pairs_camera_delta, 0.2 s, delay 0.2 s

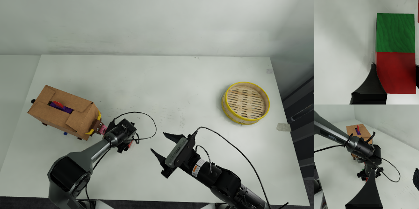R 12 124 615, -73 -36 58, 62 -72 33, 60. L -149 174 940, -14 37 92, 36 -85 39, 56. Camera 943, -2 -43 -91

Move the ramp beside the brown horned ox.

R: position x=+0 y=+0 z=+0 rotation rx=+0.0 ry=+0.1 rz=+0.1 grip=-1 | L: position x=-9 y=+1 z=+3 rotation rx=-0.1 ry=-0.1 rz=+0.2 grip=-41
